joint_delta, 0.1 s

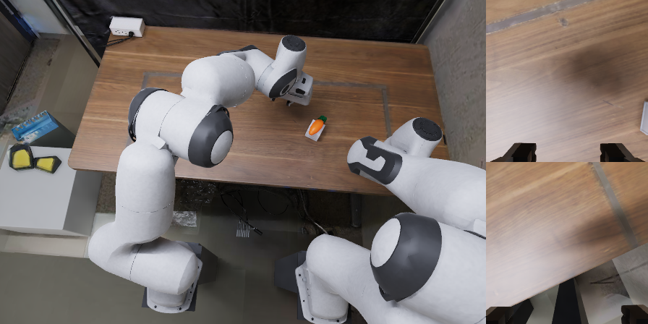R joints -21 -16 -2 -165 0 149 48, 321 -382 172, 0 0 -100, -43 -90 0, 78. L joints -15 38 -16 -97 13 133 24, 587 -81 133, -1 0 -100, -28 -96 0, 46. Camera -21 23 1046, 36 2 -93, 7 -100 1

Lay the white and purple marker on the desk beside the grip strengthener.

R500500500500500500500501 L549465524436481539493501
